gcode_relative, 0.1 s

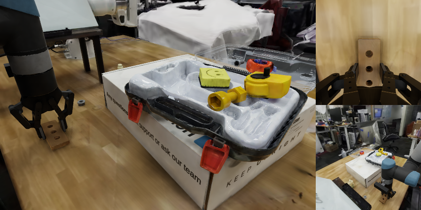R 355 81 22, -1 0 -100, 98 -20 -1, 38. Camera 208 -388 331, 66 56 -51, 64 -77 -1

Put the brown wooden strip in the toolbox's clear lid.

G91 G1 X1.4 Y-1.5 Z9.2 A0.1 B-0.2 C0.0 S0.2
